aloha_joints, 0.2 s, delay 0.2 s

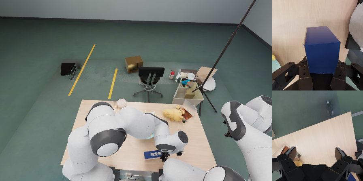R joints -19 -27 -27 -140 -13 115 26, 270 -566 310, 0 0 -100, -95 32 0, 85. L joints -16 20 -54 -136 22 132 -45, 148 -169 86, -8 21 -97, -99 -8 7, 41. Camera -44 24 1064, 63 1 -78, 4 -100 2
[-0.277, 0.346, -0.934, -2.369, 0.378, 2.306, -0.792, 0.49, -0.340, -0.472, -0.473, -2.452, -0.235, 2.014, 0.447, 1.00]

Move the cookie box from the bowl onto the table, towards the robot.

[-0.364, 0.477, -0.855, -2.274, 0.447, 2.234, -0.797, 0.04, -0.340, -0.472, -0.473, -2.452, -0.235, 2.014, 0.447, 1.00]
